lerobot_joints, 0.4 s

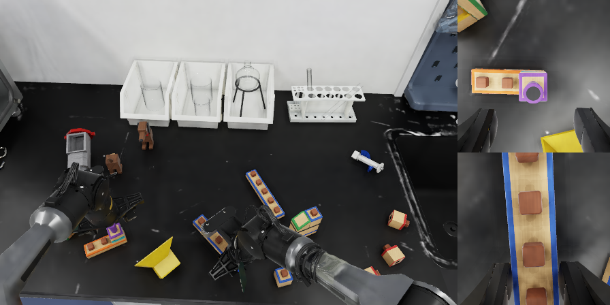R joints 46 116 -80 3 44 0, 303 27 41, 20 20 -96, 71 -70 0, 31. L joints -5 95 -66 10 56 -41, 339 302 110, 23 13 -96, 52 -86 1, 55. Camera -1 24 766, 65 3 -76, 5 -100 0
{"right_j1.pos": 46.0, "right_j2.pos": 116.2, "right_j3.pos": -80.4, "right_j4.pos": 3.3, "right_j5.pos": 44.3, "right_j6.pos": 0.5, "right_grip.pos": 31, "left_j1.pos": -4.7, "left_j2.pos": 94.5, "left_j3.pos": -65.7, "left_j4.pos": 10.2, "left_j5.pos": 56.2, "left_j6.pos": -40.8, "left_grip.pos": 56}

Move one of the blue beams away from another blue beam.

{"right_j1.pos": 46.0, "right_j2.pos": 118.2, "right_j3.pos": -79.9, "right_j4.pos": 2.4, "right_j5.pos": 44.0, "right_j6.pos": 0.9, "right_grip.pos": 0, "left_j1.pos": -4.7, "left_j2.pos": 94.5, "left_j3.pos": -65.7, "left_j4.pos": 10.2, "left_j5.pos": 56.2, "left_j6.pos": -40.8, "left_grip.pos": 56}
